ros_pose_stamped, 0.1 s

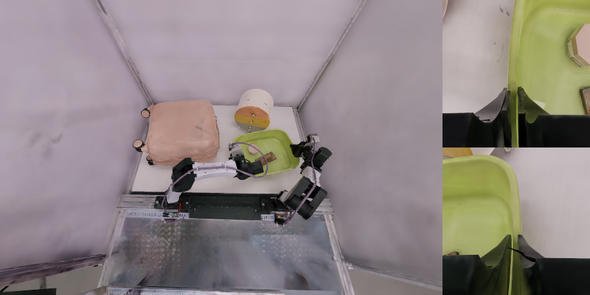R 322 -398 141, 94 26 -24, 22 -96 -17, 4. L 224 -63 139, 83 12 -54, 26 -94 20, 3. Camera -165 19 969, 49 1 -87, 2 -100 0
right_pose: {position: {x: 0.3215, y: -0.3978, z: 0.1411}, orientation: {x: -0.786, y: -0.034, z: -0.601, w: 0.137}}
right_gripper: {position: 0.0035}
left_pose: {position: {x: 0.2236, y: -0.0634, z: 0.1394}, orientation: {x: 0.861, y: 0.168, z: 0.480, w: 0.025}}
left_gripper: {position: 0.0030}

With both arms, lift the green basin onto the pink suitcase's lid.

right_pose: {position: {x: 0.3243, y: -0.3903, z: 0.1529}, orientation: {x: -0.778, y: -0.049, z: -0.607, w: 0.154}}
right_gripper: {position: 0.0000}
left_pose: {position: {x: 0.2243, y: -0.0613, z: 0.1615}, orientation: {x: 0.854, y: 0.176, z: 0.489, w: 0.037}}
left_gripper: {position: 0.0000}
